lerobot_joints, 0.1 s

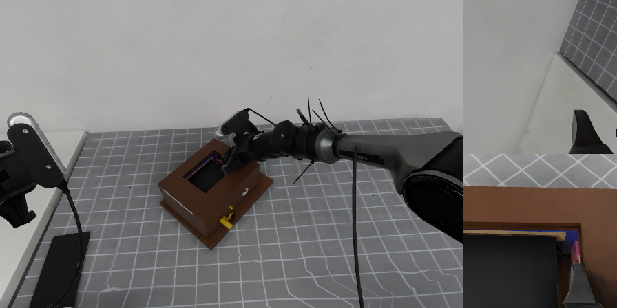R joints 35 124 -86 44 14 -53, 443 56 101, 46 54 -71, 76 -65 -1, 34. L joints -2 48 -44 26 39 50, 258 358 311, 79 27 -55, -48 -27 -83, 21. Camera 11 38 597, 66 2 -75, 0 -100 -3
{"right_j1.pos": 34.9, "right_j2.pos": 123.7, "right_j3.pos": -85.8, "right_j4.pos": 44.0, "right_j5.pos": 14.2, "right_j6.pos": -53.0, "right_grip.pos": 34, "left_j1.pos": -1.6, "left_j2.pos": 48.1, "left_j3.pos": -44.4, "left_j4.pos": 25.7, "left_j5.pos": 39.3, "left_j6.pos": 50.3, "left_grip.pos": 21}

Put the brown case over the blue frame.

{"right_j1.pos": 35.0, "right_j2.pos": 124.1, "right_j3.pos": -85.7, "right_j4.pos": 44.7, "right_j5.pos": 14.0, "right_j6.pos": -53.4, "right_grip.pos": 0, "left_j1.pos": -1.6, "left_j2.pos": 48.1, "left_j3.pos": -44.4, "left_j4.pos": 25.7, "left_j5.pos": 39.3, "left_j6.pos": 50.3, "left_grip.pos": 21}
